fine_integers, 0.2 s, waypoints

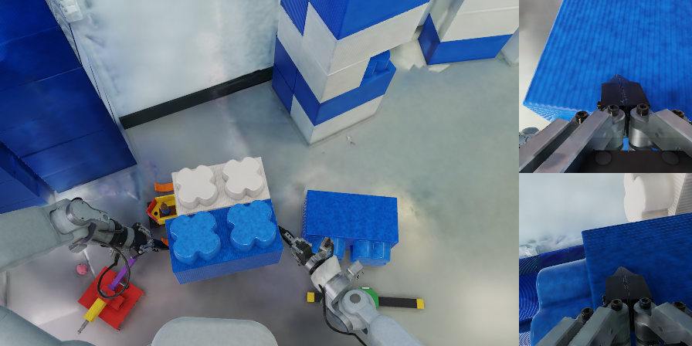R 419 -109 335, 72 66 -18, -19 -6 -98, 0. L 346 194 345, 2 -64 -77, 95 25 -18, 0. Camera 52 -42 1570, 40 0 -92, 4 -100 2
41855,-10863,33486,-16040,7836,-5424,0,34646,19409,34471,15355,21239,-7513,0

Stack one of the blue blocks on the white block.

45446,-9138,37691,-15814,7569,-5355,0,39439,19420,38111,15402,20947,-7459,0
